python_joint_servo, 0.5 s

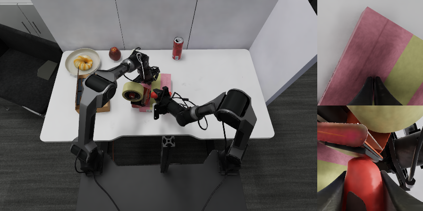R joints 59 106 -36 27 -47 -86, 289 21 128, 74 57 -36, 46 -2 89, 33. L joints -33 124 -95 -3 55 -54, 395 59 73, 10 -14 -98, 42 -89 17, 0. Camera -187 14 934, 46 -1 -89, 0 -100 1
right.servo_j([1.026, 1.852, -0.635, 0.470, -0.820, -1.505])
right.gripper.move(0.033)
left.servo_j([-0.575, 2.157, -1.652, -0.045, 0.956, -0.947])
left.gripper.move(0.000)

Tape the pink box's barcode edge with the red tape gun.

right.servo_j([0.928, 1.805, -0.489, 0.295, -0.908, -1.394])
right.gripper.move(0.000)
left.servo_j([-0.579, 2.176, -1.642, -0.044, 0.937, -0.950])
